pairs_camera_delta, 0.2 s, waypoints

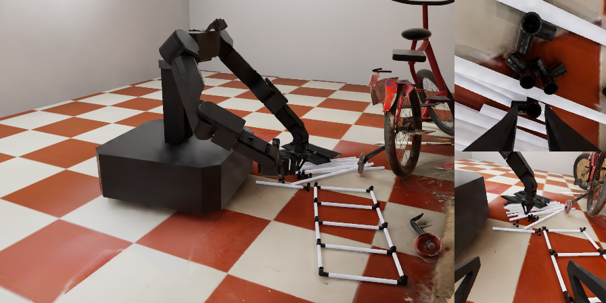R 209 49 1648, 30 -8 95, 95 5 -30, 99. L 374 87 2201, -7 96 28, -71 15 -69, 31. Base. Camera 878, 0 -94 -34

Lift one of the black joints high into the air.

R: position x=+0 y=-1 z=+0 rotation rx=+0.9 ry=+0.1 rz=-0.2 | L: position x=+1 y=+0 z=-3 rotation rx=-0.4 ry=+0.3 rz=-0.7 grip=+1 | base forward=-1 left=+0 turn_left=+0.0
